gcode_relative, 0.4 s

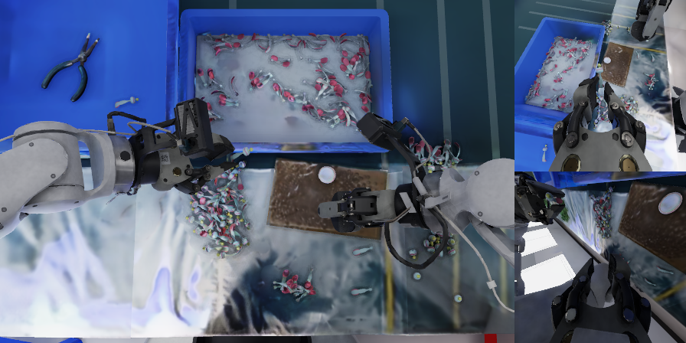R 299 -102 144, -1 78 -62, 2 -62 -78, 26. L 373 46 148, 15 -85 -50, -98 -20 4, 8. Camera 236 2 898, 16 0 -99, 1 -100 0

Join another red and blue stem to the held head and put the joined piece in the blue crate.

T1 G91 G1 X-15.8 Y-27.0 Z-12.5 A-9.5 B-0.8 C1.4 S26.4
T2 G91 G1 X37.7 Y39.8 Z11.7 A5.2 B1.6 C6.5 S0.0
